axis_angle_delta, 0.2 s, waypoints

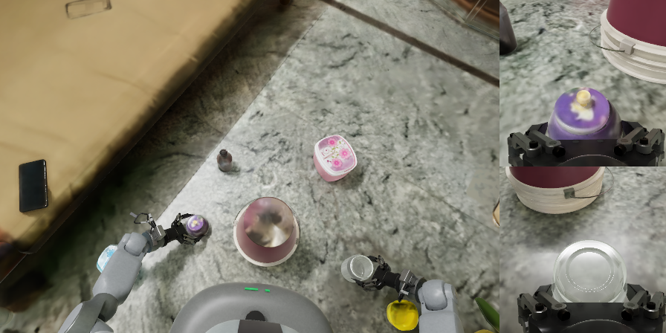R 319 -355 96, 27 58 -77, 90 -44 -2, 90. L 412 271 23, 48 -60 -64, -78 -62 0, 96. Camera 151 27 1391, 37 5 -93, 13 -99 0

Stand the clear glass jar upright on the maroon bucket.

right position: 0.6 -0.1 4.8; rotation: -0.22 -0.91 -0.35 1.2; gripper: 4.8
left position: 0.1 0.0 0.0; rotation: -0.12 0.37 -0.92 0.7; gripper: 9.7
